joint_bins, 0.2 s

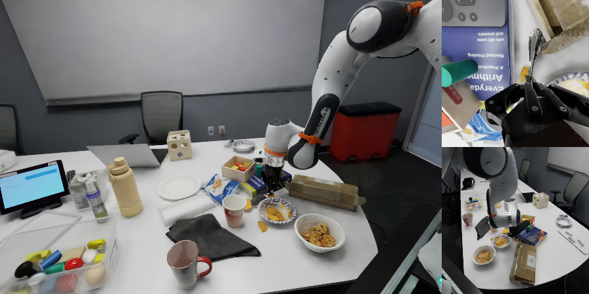R joints -19 44 14 -120 -50 167 -44, 563 5 33, 12 -4 -99, -99 11 -13, 7. Camera 18 590 630, 77 -48 -42, -56 -83 -7

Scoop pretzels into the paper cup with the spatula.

130 128 126 128 119 132 124 1
